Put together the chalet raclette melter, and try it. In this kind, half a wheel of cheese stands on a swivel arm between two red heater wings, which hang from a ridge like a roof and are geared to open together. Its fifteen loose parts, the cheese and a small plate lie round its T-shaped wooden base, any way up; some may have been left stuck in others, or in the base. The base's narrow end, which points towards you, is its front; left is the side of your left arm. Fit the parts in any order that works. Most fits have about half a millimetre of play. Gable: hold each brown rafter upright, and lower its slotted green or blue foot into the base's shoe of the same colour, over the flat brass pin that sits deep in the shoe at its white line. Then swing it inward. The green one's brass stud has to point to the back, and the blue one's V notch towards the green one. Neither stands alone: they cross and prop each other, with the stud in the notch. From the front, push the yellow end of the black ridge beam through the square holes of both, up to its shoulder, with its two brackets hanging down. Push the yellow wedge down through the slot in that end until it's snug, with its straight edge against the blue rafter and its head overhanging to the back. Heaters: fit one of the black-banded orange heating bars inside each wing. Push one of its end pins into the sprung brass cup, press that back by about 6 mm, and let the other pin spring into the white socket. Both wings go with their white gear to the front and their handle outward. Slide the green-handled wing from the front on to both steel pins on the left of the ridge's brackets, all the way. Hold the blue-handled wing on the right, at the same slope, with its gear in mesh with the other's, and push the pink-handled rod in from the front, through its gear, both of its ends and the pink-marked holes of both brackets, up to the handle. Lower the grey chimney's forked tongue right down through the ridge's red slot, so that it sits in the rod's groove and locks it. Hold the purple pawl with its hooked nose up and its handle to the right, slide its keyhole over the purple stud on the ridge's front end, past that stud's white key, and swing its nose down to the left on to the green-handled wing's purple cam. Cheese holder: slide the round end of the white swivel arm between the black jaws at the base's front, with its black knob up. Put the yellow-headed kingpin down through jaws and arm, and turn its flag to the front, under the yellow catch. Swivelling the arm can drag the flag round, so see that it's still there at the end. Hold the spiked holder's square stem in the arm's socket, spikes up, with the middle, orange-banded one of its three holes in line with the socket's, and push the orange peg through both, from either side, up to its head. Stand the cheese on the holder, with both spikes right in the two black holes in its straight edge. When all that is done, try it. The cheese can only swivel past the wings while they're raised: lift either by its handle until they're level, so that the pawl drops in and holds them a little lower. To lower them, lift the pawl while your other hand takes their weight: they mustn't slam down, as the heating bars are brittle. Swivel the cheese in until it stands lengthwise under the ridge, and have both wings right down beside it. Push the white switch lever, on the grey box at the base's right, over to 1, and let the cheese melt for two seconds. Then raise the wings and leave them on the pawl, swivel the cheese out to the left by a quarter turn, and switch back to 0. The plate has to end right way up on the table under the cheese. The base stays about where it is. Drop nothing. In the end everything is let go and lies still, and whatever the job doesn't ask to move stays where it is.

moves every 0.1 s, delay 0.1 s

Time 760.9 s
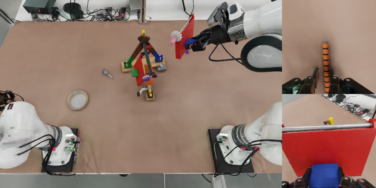C570 R549637364441575531555510583051e664571256 L273734321498600500523500597022e322577270

L499501502
hold
hold
hold
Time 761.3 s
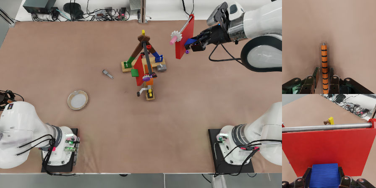C570 R549637364441575531555510583051e664571256 L273735322499600501522500597022e321578270

L501501499
L501502499
L501504499
L500505499
L500505500
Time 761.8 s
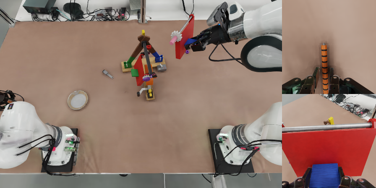C570 R549637364441575531555510583051e664571256 L273735322499600500522500597022e321578270

L500505500
L500505500
L500500500
hold
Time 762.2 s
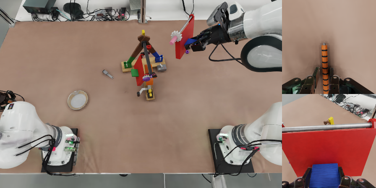C570 R549637364441575531555510583051e664571256 L273736322499600500522501597022e320579271

hold
hold
hold
L501499500
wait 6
L501499500500500499478
L501499500500500499478
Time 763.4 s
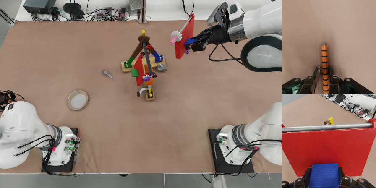C570 R549637364441575531555510583051e664571256 L273736322498600500522501597021e320579271

L501499500500500499479
L501500499500500499489
L501500499500500499489
L501500500500500499489
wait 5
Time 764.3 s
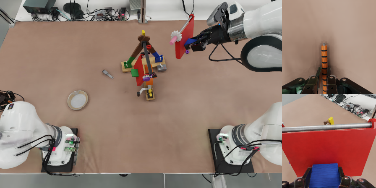C570 R549637364441575531555510583051e664571256 L273736322498600500522500598011e320579271

hold
hold
L500500498
hold
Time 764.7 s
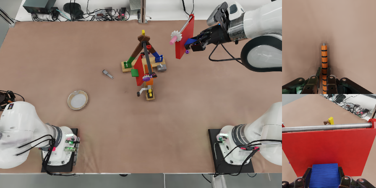C570 R549637364441575531555510583051e664571256 L273736322499600501522500597011e320579270

hold
hold
hold
R493496496499494496490
R487491491498487492490
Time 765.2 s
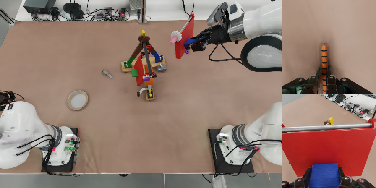C570 R549637364441575530555510583051e664571257 L273736322499600500522500597011e320579270

R481489485497481489490
R476489484496478488490
R474493482496476489490
R473498481496475490490
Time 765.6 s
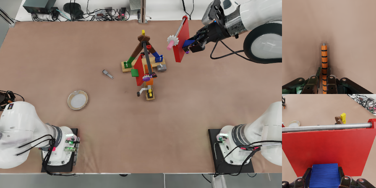C570 R545634358445582517542509590051e662570260 L273736322499600500523500597011e320579270

R472502478495474492490
R471503475494473494490
R469503471493473497490
R468503469492473499490
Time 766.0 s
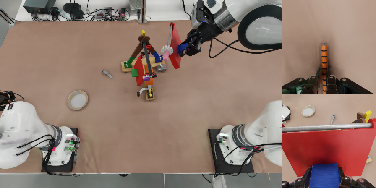C570 R538634351451587500519510598051e656568268 L273736322499600500522500597011e320579270

R467503466491473501490
R467504465491473502490
R468504464491473504490
R468505464491473505490
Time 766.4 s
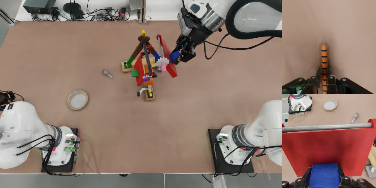C570 R529636341455587481493518598051e648566274 L273736322499600500522500597011e320579270

R469505463490474506490
R469505463490474507490
R470506463490475509490
R471506463489475510490
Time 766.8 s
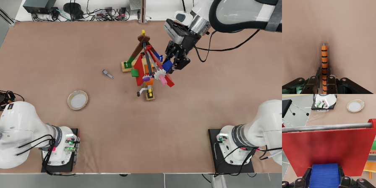C570 R521639330460583461468526591051e638565278 L273736322499600500522500597011e320579270

R479504474492483508490
R481504477493484508490
R482502478493486509490
R483501477492486509490
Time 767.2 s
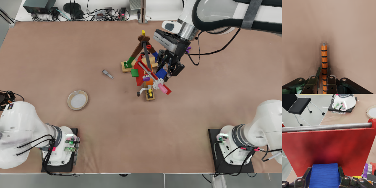C570 R515642322464578448450530581051e628565279 L273736322499600500522500597011e320579270

R487500484493490508490
R489500486494491507490
R490500487494492507490
R490499487494492507490
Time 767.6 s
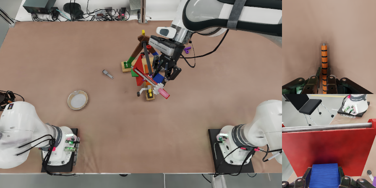C570 R512644317467574441440532573051e621566279 L273736322499600500522500597011e320579270

R490498488495493507490
R490498489495494507490
R491498489495494507490
R491498489495494507490
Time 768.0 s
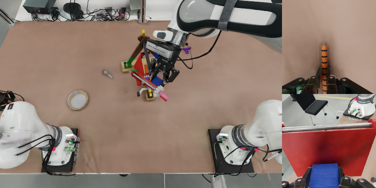C570 R510646314469571437434532568051e617566279 L273736322499600500522500597011e320579270

R492498491495495506490
R494497494496497505490
R495495496496498505490
R496494497496499505490
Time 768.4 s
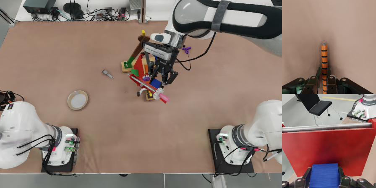C570 R509647312470569434431532565051e614567279 L273736322499600500522500597011e320579270

R496493497496499505490
R497493497497500504490
R497493497497500504490
R497493497497500504490
R497494497497500504490
R497494497497500504490
R497494497497500504490
R497494497497500504490
R497494497497500504490
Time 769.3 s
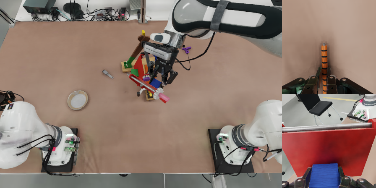C570 R509647312470569434431532565051e613567279 L273736322499600500522500597011e320579270

R498495497497500504490
R499496498498499503490
R500498498
R500499498
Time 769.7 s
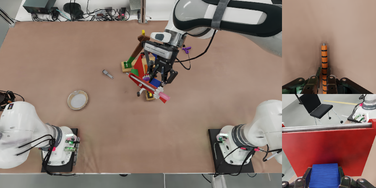C570 R508645312468567433430531564051e613567279 L273736322499600500522500597011e320579270

R499500498
hold
hold
hold
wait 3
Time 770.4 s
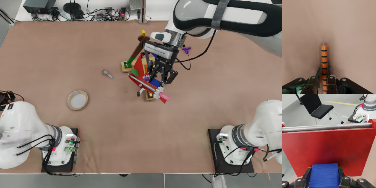C570 R508645311468566432429531564051e613567279 L273736322499600500522500597011e320579270

hold
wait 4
L500488500
L500476500
L500461500
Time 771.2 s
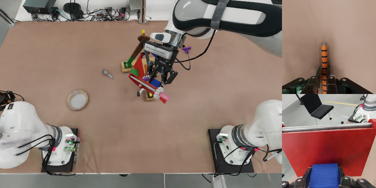C570 R508645311468566432429531563051e613567279 L273735322500600501522499598011e321578270

L501449496
L502458491498500502490
L503472486496500502490
L505487486496500502490
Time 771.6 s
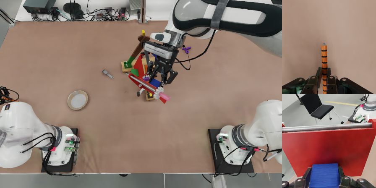C570 R508645311468566432429531563051e613567279 L272724325500600503522498597011e329573270

L506495490
L505498493
L503498495
L502497495
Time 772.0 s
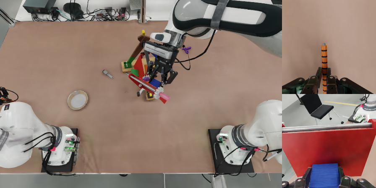C570 R508645311468566432429531563051e613567279 L273723323499600500523500597011e332571270

L501497496
L501497496
L501497496
L501497496
L501497496
L501497496
L501497496
L501498496
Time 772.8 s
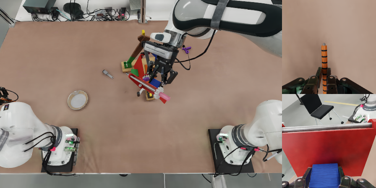C570 R508645311468566432429531563051e613567279 L273723322499600500522500597011e333571270

L501498497
L501498498
hold
hold
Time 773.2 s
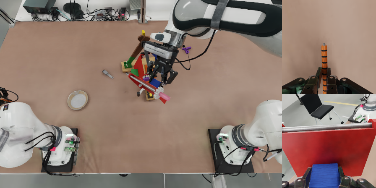C570 R508645311468566432429531563051e613567279 L273722322499600500522500598011e333571270

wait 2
L503500501500501499490e501500501
L513503507498505498490e499501503
L527508514496511496490e497502506
L545513522493518495490e495503510
L562517527490525493490e492505515
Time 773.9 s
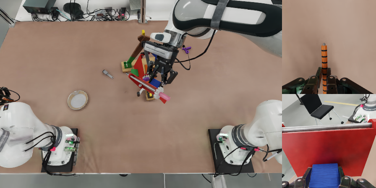C570 R508645311468566432429531563051e613567279 L278723323502600497527502596011e334571271

L576521529486532493490e489508520
L586523528484538493490e486510524
L591524524481543494490e483513529
L593523518480548496490e481516533
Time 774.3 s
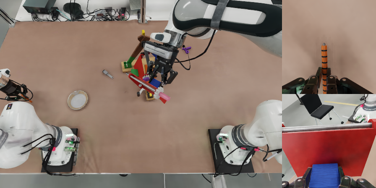C570 R508645311468566432429531563051e613567279 L301727328505598480558514580011e335571277

L590521511479552499490e481519537
L583518507479556504490e484520542
L573513507481560508490e488522547
L564509513484563513490e494523552
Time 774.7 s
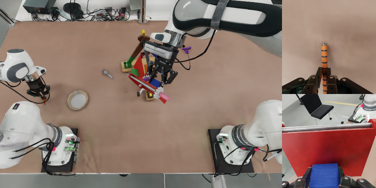C570 R508645311468566432429531563051e613567279 L327730328485589457590530531011e336574287

L558503524488565517490e502525555
L559499538494567520490e509526558
L565494553502569522490e517527559
L579489566509569521490e525528559
